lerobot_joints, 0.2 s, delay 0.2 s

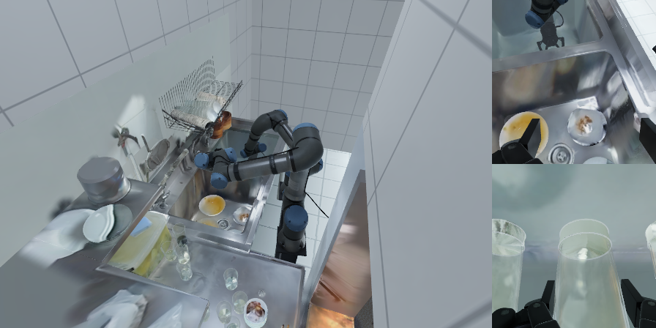R joints -140 -160 -86 -58 123 37, 337 -575 85, 11 71 -69, -99 16 0, 62. L joints -86 -89 -109 -94 53 123, 401 -78 609, -25 -63 -74, -93 38 -1, 87. Camera 145 985 1604, 10 -75 -66, -99 -13 0
{"right_j1.pos": -140.2, "right_j2.pos": -160.3, "right_j3.pos": -85.8, "right_j4.pos": -58.4, "right_j5.pos": 123.1, "right_j6.pos": 37.3, "right_grip.pos": 71, "left_j1.pos": -85.6, "left_j2.pos": -89.2, "left_j3.pos": -108.8, "left_j4.pos": -93.8, "left_j5.pos": 52.8, "left_j6.pos": 123.1, "left_grip.pos": 100}

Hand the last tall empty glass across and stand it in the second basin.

{"right_j1.pos": -140.2, "right_j2.pos": -161.0, "right_j3.pos": -85.4, "right_j4.pos": -58.1, "right_j5.pos": 123.1, "right_j6.pos": 37.2, "right_grip.pos": 100, "left_j1.pos": -85.6, "left_j2.pos": -89.2, "left_j3.pos": -108.8, "left_j4.pos": -93.8, "left_j5.pos": 52.8, "left_j6.pos": 123.1, "left_grip.pos": 100}
